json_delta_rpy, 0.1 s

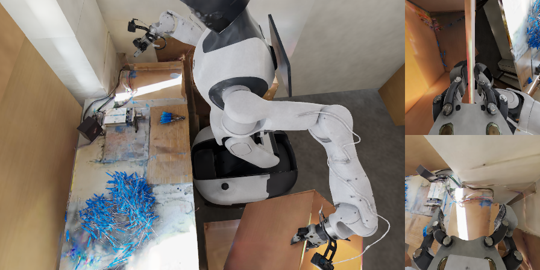R 437 -421 589, 81 23 -53, 9 -95 -29, 120. L -191 604 555, 60 17 -78, 73 -51 45, 8. Camera 160 665 1556, -4 -48 -88, -100 9 0

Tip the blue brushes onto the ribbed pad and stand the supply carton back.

{"left": {"position": {"x": -4.7, "y": 6.0, "z": 12.2}, "rotation": {"roll": -1.0, "pitch": -4.0, "yaw": 3.4}, "grip": 0.00}}
